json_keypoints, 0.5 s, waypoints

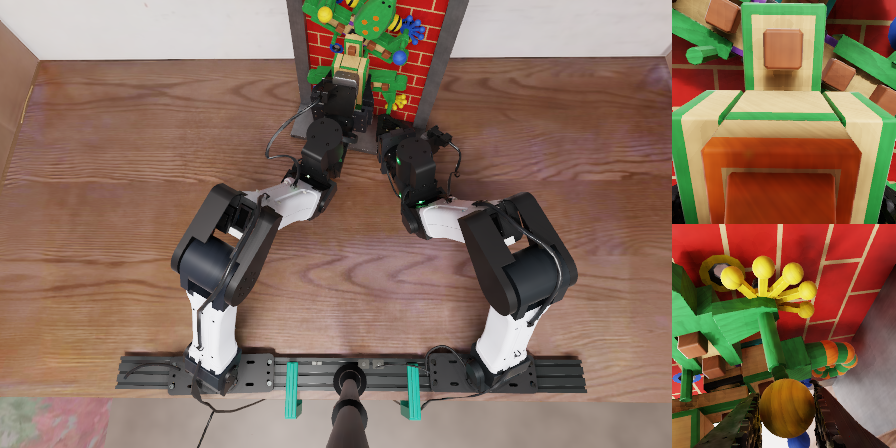R 487 -74 127, 94 24 -25, -24 -6 -97, 23. L 524 -1 226, 97 -24 9, -25 -97 1, 63. Camera 0 21 873, 34 1 -94, 0 -100 -1
{"right": {"points": [374.8, -102.5, 156.7, 492.6, -72.5, 148.3, 482.3, -74.9, 106.3]}, "left": {"points": [408.1, 27.9, 215.4, 513.7, -41.7, 227.0, 534.2, 38.9, 225.7]}}

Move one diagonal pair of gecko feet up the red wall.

{"right": {"points": [373.0, -102.3, 172.1, 490.4, -73.9, 163.8, 484.1, -75.2, 132.5]}, "left": {"points": [408.5, 28.4, 215.0, 515.6, -35.0, 226.5, 532.9, 32.9, 226.0]}}
